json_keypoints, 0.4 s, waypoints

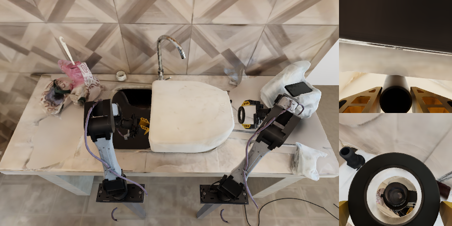R 379 -371 83, 35 68 -64, -88 0 -48, 90. L 321 131 47, 4 -93 -37, 99 10 -13, 27. Camera -184 8 979, 54 1 -84, 1 -100 0
{"right": {"points": [337.4, -453.2, 160.1, 427.6, -371.1, 109.5, 330.9, -371.3, 56.7]}, "left": {"points": [316.0, 242.0, 91.0, 344.4, 132.9, 43.5, 297.9, 128.3, 49.7]}}

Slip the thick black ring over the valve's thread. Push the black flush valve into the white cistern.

{"right": {"points": [337.3, -453.3, 160.0, 418.7, -371.2, 104.5, 339.4, -371.6, 61.2]}, "left": {"points": [315.2, 214.3, 98.3, 335.0, 104.5, 51.1, 302.9, 101.7, 55.4]}}
